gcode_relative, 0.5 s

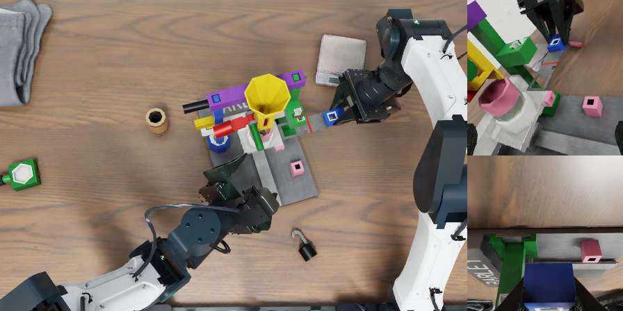R 388 -168 101, -13 47 -87, -96 -27 -1, 26. L 246 -3 151, 74 -63 -25, -66 -58 -48, 90. Camera 22 38 925, 33 0 -95, 0 -100 0

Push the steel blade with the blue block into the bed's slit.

T1 G91 G1 X-0.9 Y2.9 Z-0.4 A-0.2 B0.5 C0.3 S0.6
T2 G91 G1 X0.0 Y0.0 Z0.0 A0.0 B0.0 C0.0 S91.0
